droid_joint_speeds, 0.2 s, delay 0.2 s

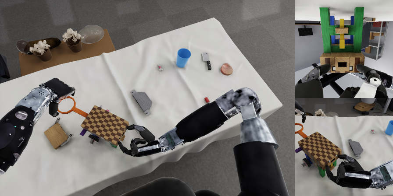R joints -79 -43 103 -109 119 32 16, 318 -9 107, 76 65 0, -65 76 0, 51, tips 28 4 146, 17 77 143, 2 26 75, -14 30 76, -32 34 79. L joints -96 42 -96 -54 -8 -12 -29, 516 155 129, 13 12 -99, 65 -76 -1, 79, tips -16 -3 142, -7 97 137, 6 33 70, 22 35 69, 39 39 70. Camera 125 -7 764, 41 -18 -89, -39 -92 1

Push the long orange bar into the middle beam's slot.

[0.00, 0.00, 0.00, 0.00, 0.00, 0.00, 0.00, 0.42, 0.000, 0.000, 0.000, 0.000, 0.000, 0.000, 0.000, 0.000, 0.000, 0.000, 0.000, 0.000, 0.000, 0.000, 0.000, 0.03, -0.03, -0.01, 0.04, -0.02, 0.00, 0.03, 0.18, 0.000, 0.000, 0.000, 0.000, 0.000, 0.000, 0.000, 0.000, 0.000, 0.000, 0.000, 0.000, 0.000, 0.000, 0.000]
